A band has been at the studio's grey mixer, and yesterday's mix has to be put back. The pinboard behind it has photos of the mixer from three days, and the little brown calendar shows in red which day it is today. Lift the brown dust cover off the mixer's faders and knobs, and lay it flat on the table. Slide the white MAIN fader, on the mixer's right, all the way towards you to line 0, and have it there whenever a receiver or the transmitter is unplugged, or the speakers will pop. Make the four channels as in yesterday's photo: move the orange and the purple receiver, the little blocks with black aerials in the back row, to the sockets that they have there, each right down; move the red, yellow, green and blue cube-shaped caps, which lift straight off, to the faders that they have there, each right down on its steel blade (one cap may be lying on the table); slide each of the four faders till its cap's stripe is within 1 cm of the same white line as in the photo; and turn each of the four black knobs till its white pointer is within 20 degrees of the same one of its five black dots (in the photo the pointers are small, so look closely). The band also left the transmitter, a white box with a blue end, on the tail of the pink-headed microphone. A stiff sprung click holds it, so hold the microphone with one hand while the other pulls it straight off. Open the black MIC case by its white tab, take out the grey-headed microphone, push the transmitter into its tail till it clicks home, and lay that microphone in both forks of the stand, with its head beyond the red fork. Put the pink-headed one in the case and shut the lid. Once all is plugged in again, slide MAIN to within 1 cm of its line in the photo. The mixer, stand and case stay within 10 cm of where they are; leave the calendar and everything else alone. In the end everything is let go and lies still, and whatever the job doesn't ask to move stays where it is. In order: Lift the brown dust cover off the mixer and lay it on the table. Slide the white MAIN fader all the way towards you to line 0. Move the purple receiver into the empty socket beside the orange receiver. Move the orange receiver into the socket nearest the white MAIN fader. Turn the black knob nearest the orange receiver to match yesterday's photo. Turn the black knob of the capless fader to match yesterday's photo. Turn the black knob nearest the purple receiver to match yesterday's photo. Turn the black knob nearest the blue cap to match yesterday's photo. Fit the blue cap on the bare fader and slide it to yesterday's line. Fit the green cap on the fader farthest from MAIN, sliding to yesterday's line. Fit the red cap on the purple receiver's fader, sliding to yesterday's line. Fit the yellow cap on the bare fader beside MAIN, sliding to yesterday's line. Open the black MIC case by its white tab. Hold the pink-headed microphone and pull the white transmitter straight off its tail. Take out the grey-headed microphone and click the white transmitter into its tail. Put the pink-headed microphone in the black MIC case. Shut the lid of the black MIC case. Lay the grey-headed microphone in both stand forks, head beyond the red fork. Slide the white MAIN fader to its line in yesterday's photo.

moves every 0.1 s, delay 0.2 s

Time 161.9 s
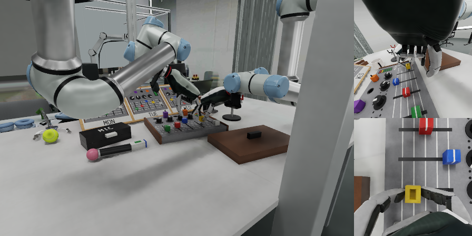C517 R534576494460590480463505593023 L513562466500600500592500540046

R481454537457515536490
R484446530463511532490
R490456520475506522490
R496478509488503510490
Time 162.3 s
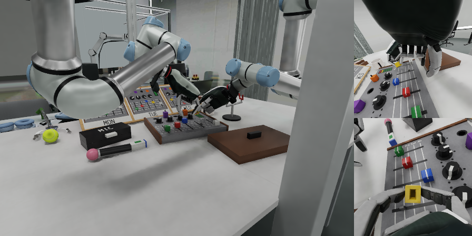C517 R527560508422542453471542586023 L513562466500600500592500540046

R499494502497500503490
hold
hold
hold
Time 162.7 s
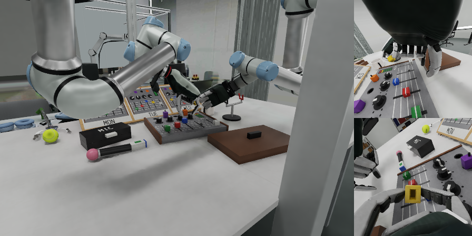C517 R526557509419534452469546583023 L513562466500600500592500540046

hold
R499499500499501501490
R499497496496501503490
R498495491491502507490
R498494485485503512490
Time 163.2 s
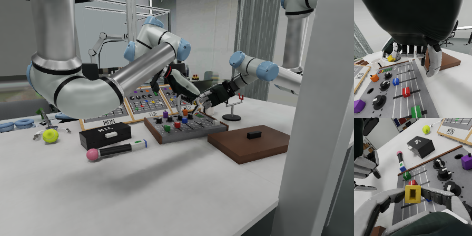C517 R526556509418531452469548582023 L513562466500600500592500540046

R499491482479504515490
R501488480475505517490
R504484480471505518490
R507483481467505519490
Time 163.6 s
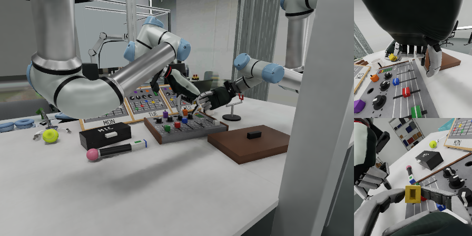C517 R525553503413506451464560572023 L513562466500600500592500540046

R511481484464505520490
R515481486461506519490
R518480488460505518490
R520482491459504516490
